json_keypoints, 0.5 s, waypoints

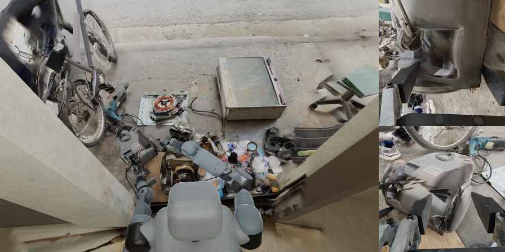R 597 238 223, 41 78 -47, 90 -42 10, 55. L 498 403 77, 83 40 -39, -28 -30 -91, 80. Camera -90 11 1511, 54 -1 -84, -3 -100 -1
{"right": {"points": [547.6, 144.8, 279.4, 563.3, 253.8, 218.8, 630.8, 222.9, 226.5]}, "left": {"points": [398.1, 355.0, 123.1, 483.8, 388.0, 31.1, 511.7, 418.2, 122.3]}}

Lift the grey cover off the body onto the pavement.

{"right": {"points": [546.0, 143.9, 279.2, 561.0, 252.9, 218.3, 629.2, 221.9, 226.1]}, "left": {"points": [395.2, 348.1, 124.1, 486.7, 387.3, 50.9, 502.9, 405.2, 104.5]}}
